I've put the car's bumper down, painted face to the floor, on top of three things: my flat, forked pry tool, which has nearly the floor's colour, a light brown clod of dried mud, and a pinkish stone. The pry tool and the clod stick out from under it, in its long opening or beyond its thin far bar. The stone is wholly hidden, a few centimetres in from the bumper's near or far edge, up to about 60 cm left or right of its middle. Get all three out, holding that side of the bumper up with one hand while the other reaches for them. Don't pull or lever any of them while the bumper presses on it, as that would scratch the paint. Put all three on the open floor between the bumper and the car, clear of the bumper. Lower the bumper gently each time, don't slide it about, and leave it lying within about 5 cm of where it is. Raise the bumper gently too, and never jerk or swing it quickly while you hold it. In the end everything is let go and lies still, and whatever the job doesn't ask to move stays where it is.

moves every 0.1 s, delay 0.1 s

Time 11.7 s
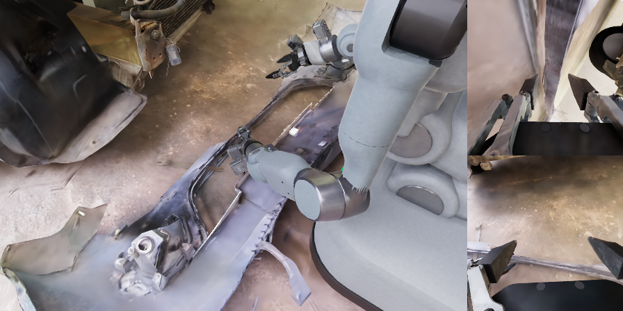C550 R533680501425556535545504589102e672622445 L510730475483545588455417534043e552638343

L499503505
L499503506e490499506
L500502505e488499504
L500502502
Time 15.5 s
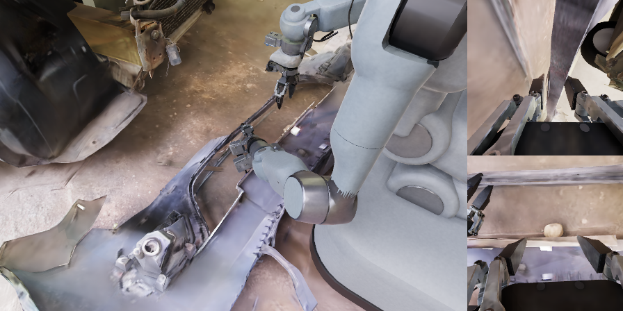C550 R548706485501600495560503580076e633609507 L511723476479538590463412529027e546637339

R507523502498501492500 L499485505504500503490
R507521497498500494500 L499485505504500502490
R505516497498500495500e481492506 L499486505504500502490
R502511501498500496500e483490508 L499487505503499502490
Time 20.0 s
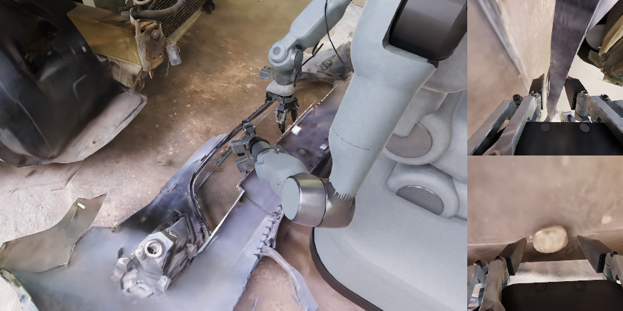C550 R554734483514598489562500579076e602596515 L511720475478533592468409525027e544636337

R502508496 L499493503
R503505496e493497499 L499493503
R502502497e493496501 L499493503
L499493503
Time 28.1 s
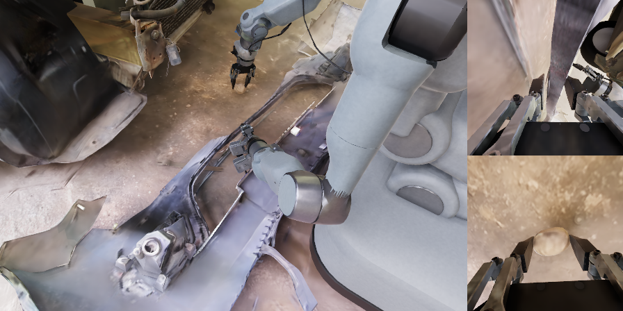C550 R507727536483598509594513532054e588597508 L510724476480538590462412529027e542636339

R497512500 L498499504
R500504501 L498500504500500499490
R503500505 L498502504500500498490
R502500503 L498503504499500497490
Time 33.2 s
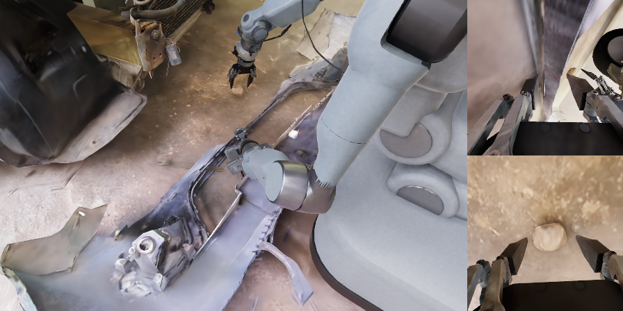C550 R507729538482598511594514531073e587599507 L508733476486547587452420536042e537635345

R500488497 L508503490
R500489497 L509501486
R500489498 L509498483e497496481
R500489498 L510497483e497495480
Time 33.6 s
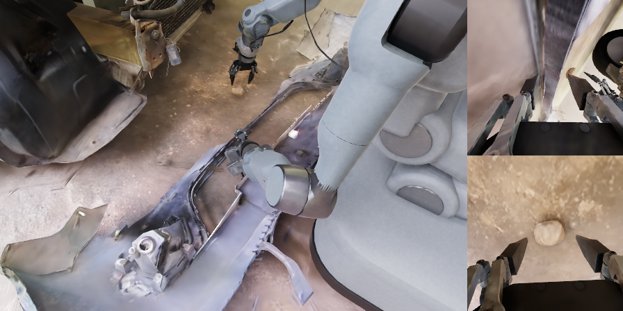C550 R508724538482598510594514531073e591596511 L508732473485548587451420535042e536635341

R500489498 L512495483
R500489497 L513494484
R500493498 L511498490
R499497499 L509503495
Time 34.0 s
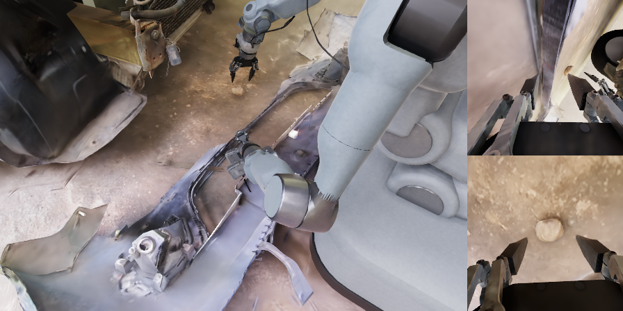C550 R509720538482598510594514531073e593594513 L509728468485548587451420536042e535633334

L508506497
Re502504498 L508506496
Re502504498 L508506496
R501502497 L507507496
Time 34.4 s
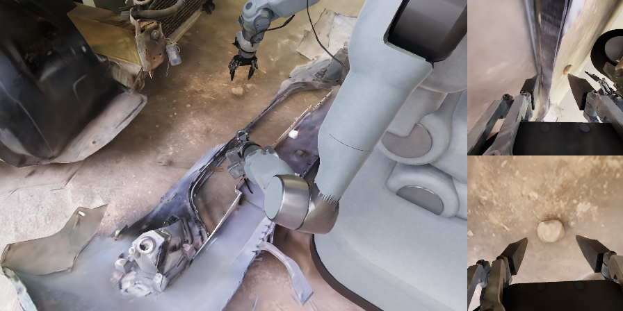C550 R508719538482598511594514531073e594594513 L509727468486548587451420536042e535633333

R502502498 L505505497
R501501499 L503504498
L503502499
L502501500
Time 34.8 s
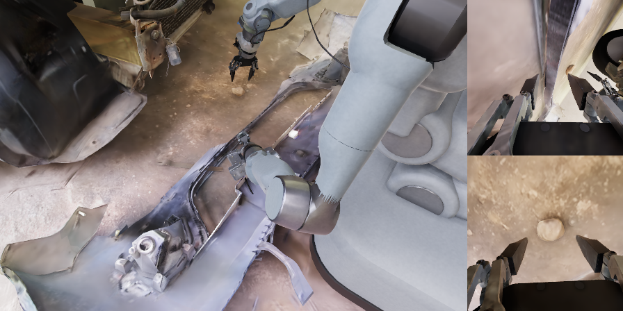C550 R508720537482598510594514531073e594594513 L510729467486549586451421537042e535633333

hold
hold
hold
R505501498504494500471 L500488491497502503505
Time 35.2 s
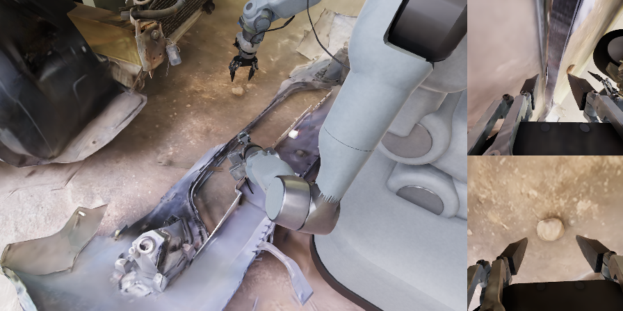C550 R508720537482598510594514531073e595594513 L511729467486549586451421537042e535632332

R509501496508488500471 L499477482494503506505
R509501494506490500479 L498475485496502505500
R509501492506489500494 L501481493494504507500
R512500493509485500500 L500488493489505511500
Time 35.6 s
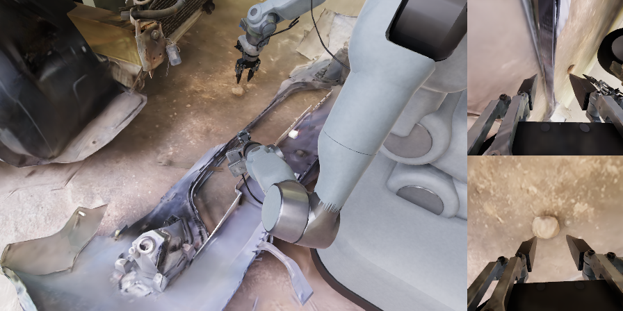C550 R511720536480597516589511544045e598593515 L510723460485555582458421545047e532629325

R515500491511483500500 L497491494487505512500
R513499490510483501500 L498491497488506512500
R511499489510484501500 L498493497488506513500e494498502
R513498491510484501500 L498496495488505513500e496500504
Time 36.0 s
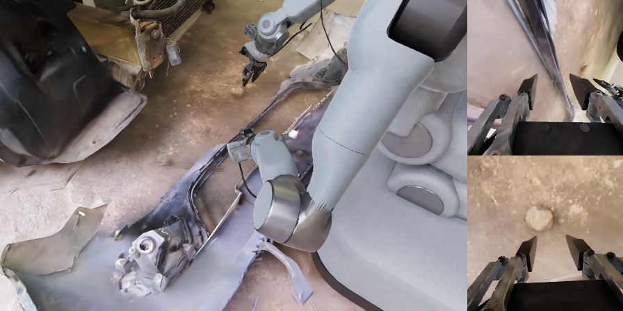C550 R517720534475593526576502565045e604591518 L509722457480567571476426563047e528627323

R513499489510484500500 L500496496488504512500
R514499491510484500500e516499503 L500496497488505512500
R513498490510483501500e517500503 L499496498488505512500
R517500490510484501500 L499497497488505512500
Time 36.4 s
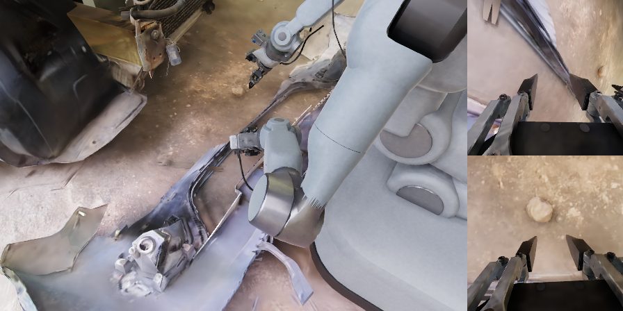C550 R522720531467588534558491581045e609589520 L508722453471576559493437577047e526627326

R517501489510484500500 L500497496488505513500
R517501489510484500500 L499497496488505513500
R517501490510485500500 L501497496487505512500
R518501490510485500500 L499497496487505513500e503506516
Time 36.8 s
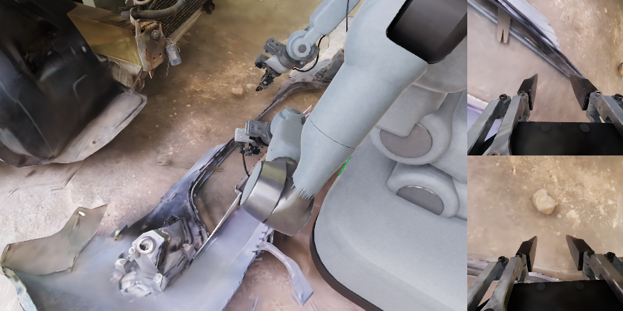C550 R527719528457582539538477590045e614588521 L508722450460579546509454588047e523627332

R517501490510484500500 L499497496488505513500e507507516
R518501491510484500500 L501501492487504512500
R519501491510484500500e514500501 L500501491487504512500
R519501491509484500500e514501500 L499499494487504513500
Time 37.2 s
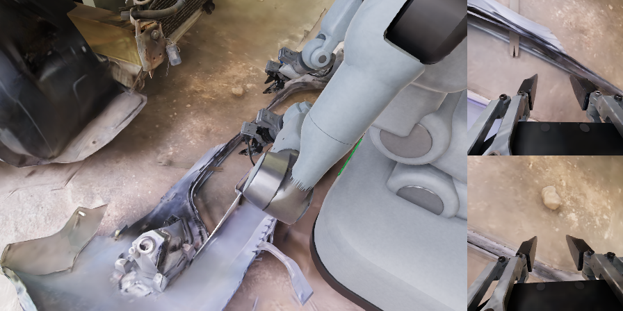C550 R533718524447575540516463591045e617587521 L507721447447578534522474594047e524630340

R520502491509485500500 L498500493486504513500
R518500492510485501500 L499500493486505513500
R518501491510484501500 L497499492487505513500e514507515
R519501492510484500500 L498500491487504513500e519509512
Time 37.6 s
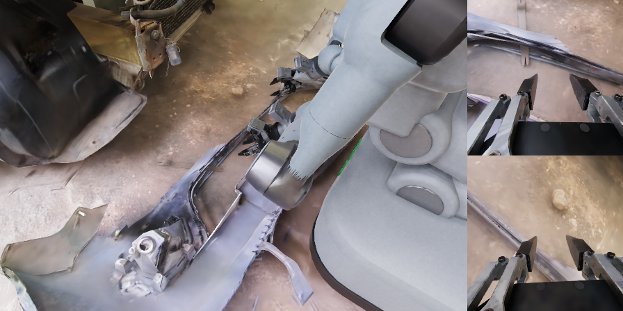C550 R539718521437568537496450586045e621587522 L507720444434572523531497595047e526632348

R519501493510484500500 L500502489486503513500
R518501495510484500500 L499501490486504513500
R519502495511485500500 L499501494492502508500
R518502495511485500500e509503499 L497501498497501503500e516505495
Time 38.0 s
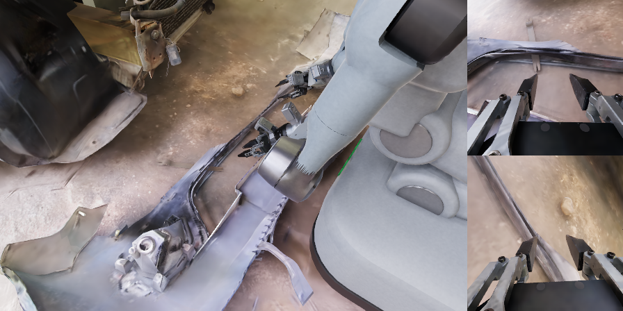C550 R545717517428562530477437574045e623587522 L507720440424563515534519592047e532635353

R518504494510484500500e509503498 L497500500e517505490
R518504497510485500500 L500503496
R514505497511484501500
R512508496511484501500
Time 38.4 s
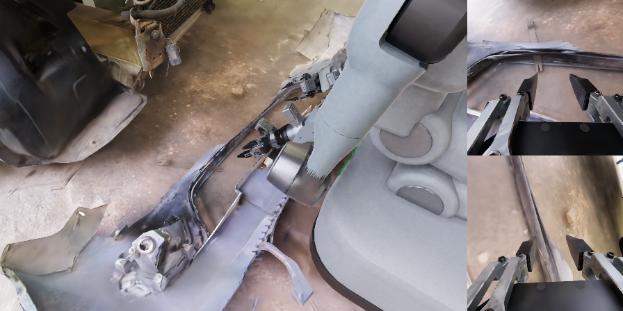C550 R550718513421557521462427557045e624588521 L507720440423562514534521592047e537636352

R504516497508487500500 Le515504493
R498519499506491499500 Le518504491
R493517500505493500500 L502503496
R495514500504494500500
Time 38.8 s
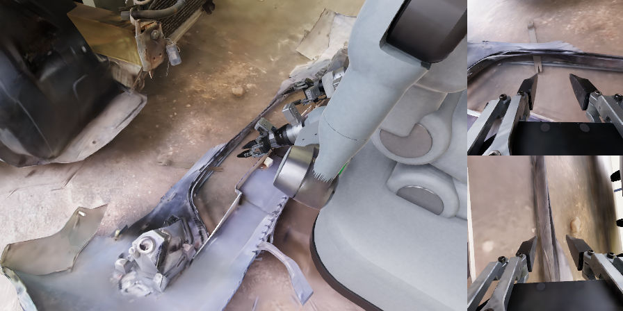C550 R551723512417555513454421541045e621592519 L506720440423562514534521592047e540637350

R496511501502497500500
R495508503 Le516503493
R495506502 Le519504492
R494505502 L503502497
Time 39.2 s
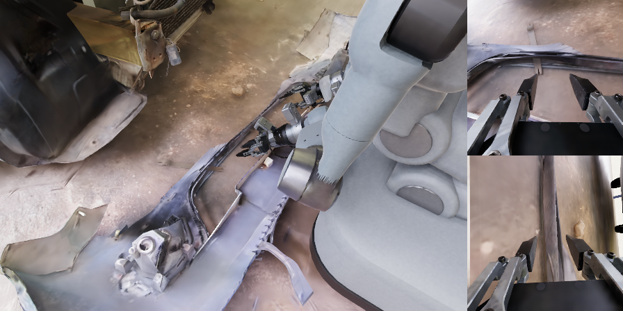C550 R549727512417554512453420538045e618596517 L506719440422561515534522591047e542637349

R494506502 L500500500
R494506502
R496504502 Le514502496
R498501501 Le513502496
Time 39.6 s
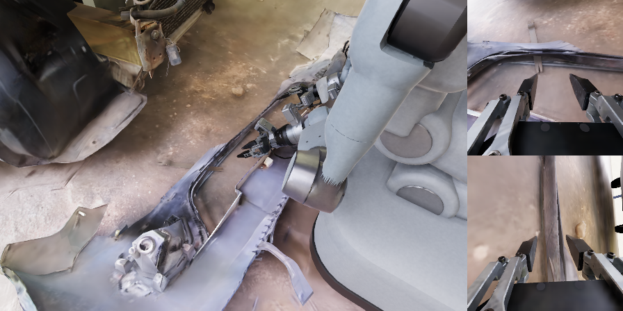C550 R547729512417554512453420537045e617598516 L506719440422562514534521592047e544638348

L501502498
Re504501500
Re504501500
R501500502
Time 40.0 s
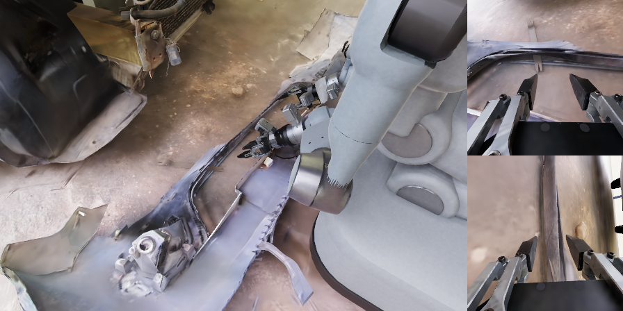C550 R546729512417554511453420538045e617598516 L506720440423562514534521592047e546638348

hold
hold
hold
hold
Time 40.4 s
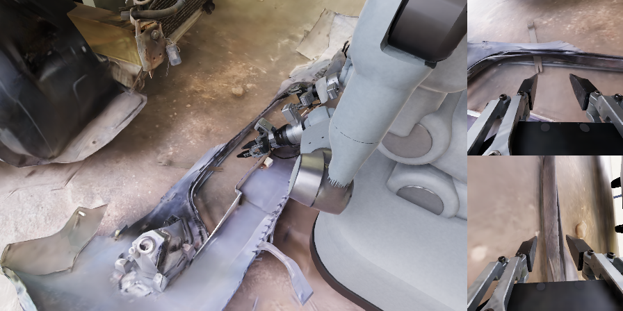C550 R547729512417554512453420538045e618598516 L506720440423562514534522592047e546638348

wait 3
R498502500
R495503501
R494503500
R493502500
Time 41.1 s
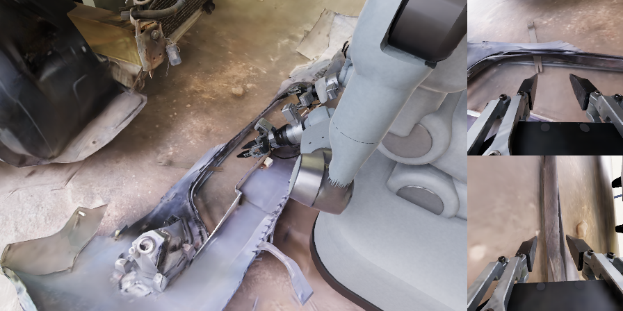C550 R546730513417555512453420537045e617599515 L506720440423562514534522592047e547638348

R493503500
R494502500
R494502500
R493503500
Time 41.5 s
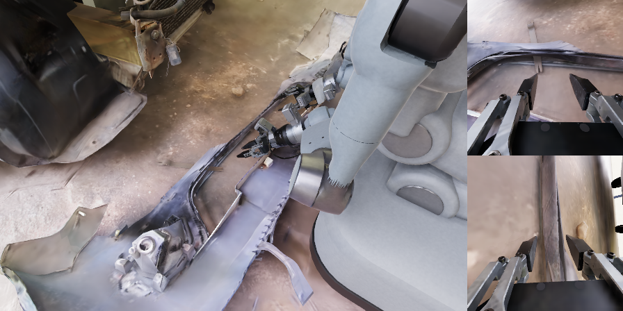C550 R544731513417555512453420537045e616599515 L506720440423562514534522592047e547638348

R493502500
R493502500
R493503501
R494503500
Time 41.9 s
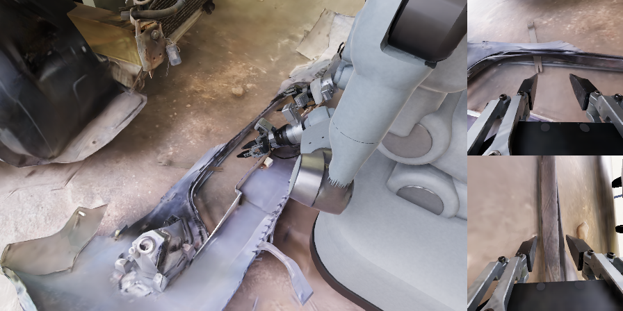C550 R542732514417555512453420537045e615600514 L506720440423562514534522592047e547638348

R494503500
R494503500
R493502499
R496501499
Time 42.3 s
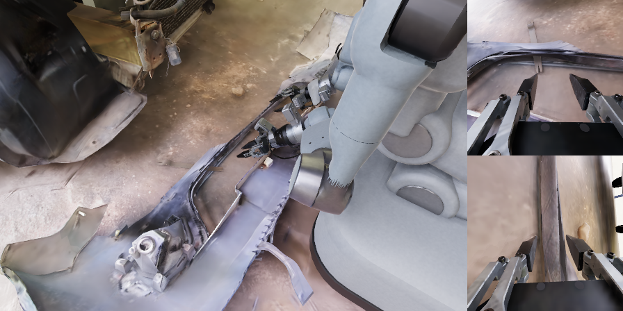C550 R540733514417555512453420537045e614601513 L506720440423562514534522592047e547638348

R498500499
hold
hold
R499500499500500500460
R499500499500500500460
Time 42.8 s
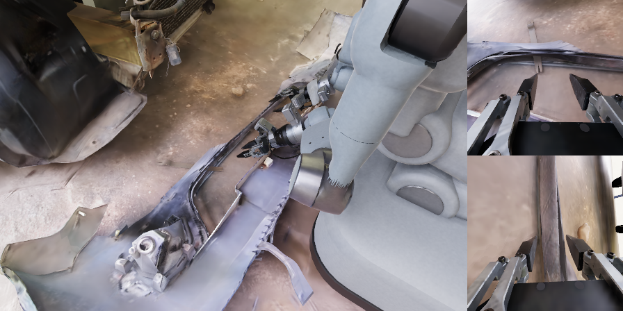C550 R540733514417555512453420537039e614602513 L506720440423562514534522592047e547638348

R498499500500500501467
R498499501500500501470
R498499501501500500472
R497499501501500500473
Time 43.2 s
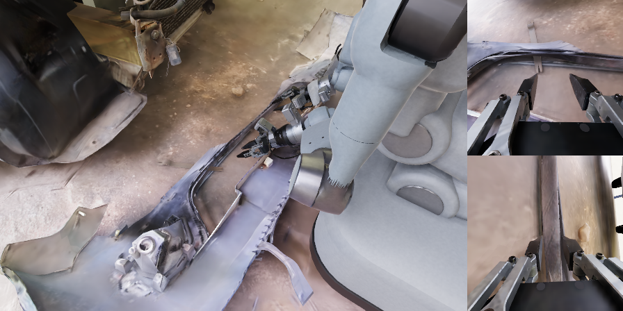C550 R540733513417554511453420538028e614602513 L506720440423562514534522592047e547638348

R497499502500500500474
R497499502500500500476
R497499502501500500477
R497499503501500500477
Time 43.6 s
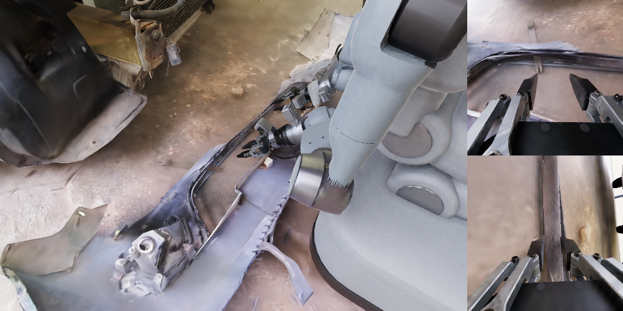C550 R540734513417555511453420538023e614602513 L506720440423562514534522592047e547638348

R497498503
R496498503
R496498503
R497498503
R496498503
R496498503
R496498503
R496498503
R497498503
R494496503
R491493504
R489490505
R487486506501500503490
R487484506502500504490
